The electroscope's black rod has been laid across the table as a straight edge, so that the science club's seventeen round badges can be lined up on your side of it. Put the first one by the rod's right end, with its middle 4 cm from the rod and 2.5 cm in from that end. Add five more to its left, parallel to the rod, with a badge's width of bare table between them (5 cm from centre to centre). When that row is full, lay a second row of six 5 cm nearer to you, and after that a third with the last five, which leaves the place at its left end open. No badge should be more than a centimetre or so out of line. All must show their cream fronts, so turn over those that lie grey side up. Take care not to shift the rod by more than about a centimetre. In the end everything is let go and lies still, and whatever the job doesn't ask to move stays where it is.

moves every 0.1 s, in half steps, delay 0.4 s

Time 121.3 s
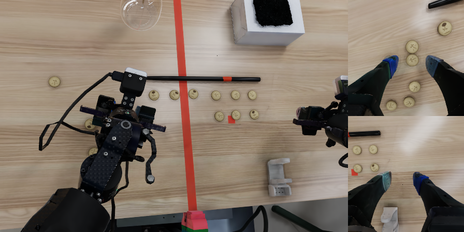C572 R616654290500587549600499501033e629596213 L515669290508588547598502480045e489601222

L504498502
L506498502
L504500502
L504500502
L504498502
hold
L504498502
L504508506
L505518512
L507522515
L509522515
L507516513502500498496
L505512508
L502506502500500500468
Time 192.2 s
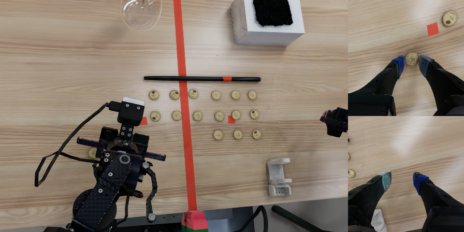C572 R633654288509587548598500483033e636589213 L514669274506591541598501482023e485599211

L524494500498504500490
L544492504502510500490
L562490507502514498490
L576492506502516496490
L577490510502516496490
L580492508502516498490
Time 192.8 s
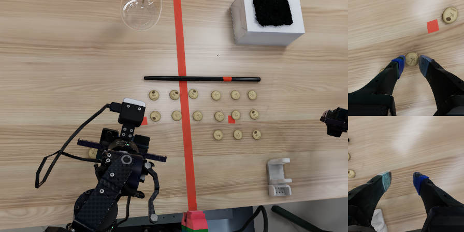C572 R633654288509587548598500483033e636589213 L515669273506592539598502482023e486600211

L579492510502516498490
L581494511502516496490
L577496510502516498490
L578496508502516498490
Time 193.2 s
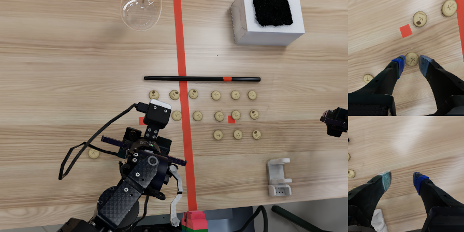C572 R633654288509587548598500483033e636589213 L527668273509592538596501473023e489602214

L578498508502516498490
L573502510502514498490
L571506512502514498490
L561510513502512498490
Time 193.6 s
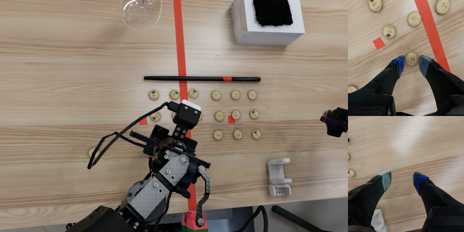C572 R633654288509587548598500483033e636589213 L540668274514592537593501463023e496605218

L555512514502512498490
L541512515502508498490
L533512515502506498490
L523510512
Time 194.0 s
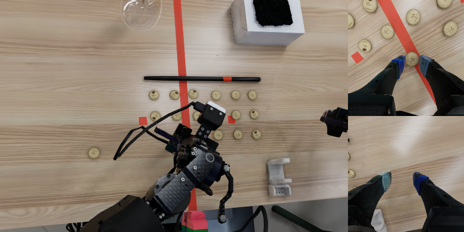C572 R633654288509587548598500483033e636589213 L552670274517592535590501456023e503607222

L517508509
L513502509
L510500505
L506500502
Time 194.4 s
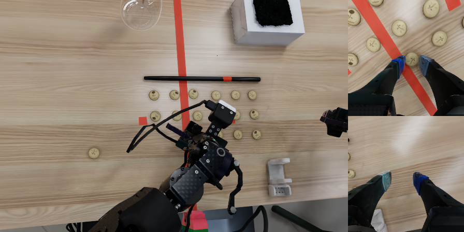C572 R633654288509587548598500483033e636589213 L557673276518592535588501453023e509607225

L506500500
L506500500502502500514
L504500500502502500511
L504490500500502500507
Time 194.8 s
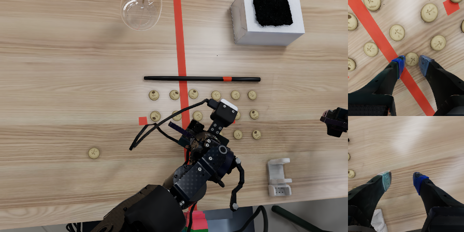C572 R633654288509587548598500483033e636589213 L559674277518592535588501452023e510607226

L502480500
L494474500502498498500
L478478496502496500500e468494499
L457484486502492502500e457494488
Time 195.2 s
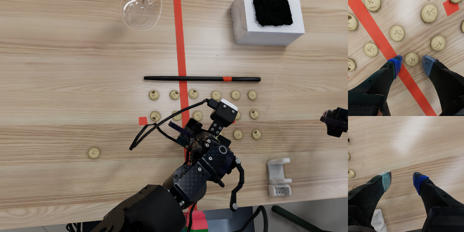C572 R633654288509587548598500483033e636589213 L559673277519592535588501452033e510607226

L443488481500490502500
L431492480500484502505
L426496476498482502505
L426498474498482502505
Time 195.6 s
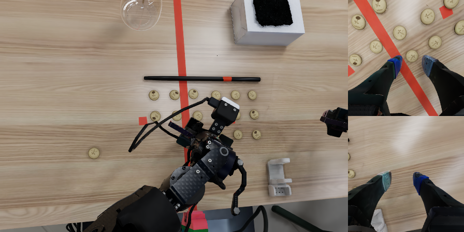C572 R633654288509587548598500483033e636589213 L557669277519591537589500454033e506607225

L426498474500482502500e462492447
L426498474500484502500e466490443
L426500470498484500500
L428500470498484500500
